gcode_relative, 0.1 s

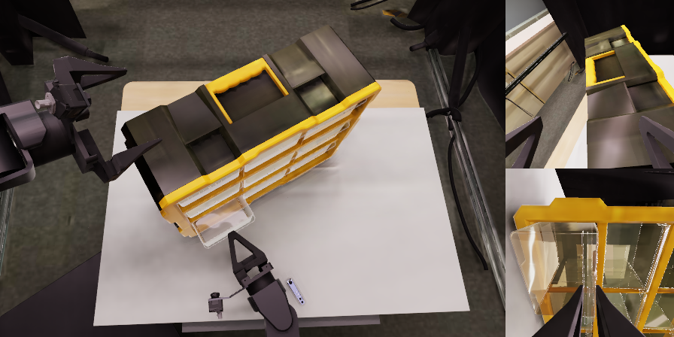R 456 41 100, 7 100 1, -1 -1 100, 13. L 426 223 375, 94 1 -35, -11 -94 -31, 99. Camera 412 -41 776, 22 25 -94, 82 -58 4

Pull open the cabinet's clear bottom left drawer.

T1 G91 G1 X-1.1 Y-12.0 Z0.0 A0.0 B0.0 C0.0 S0.0
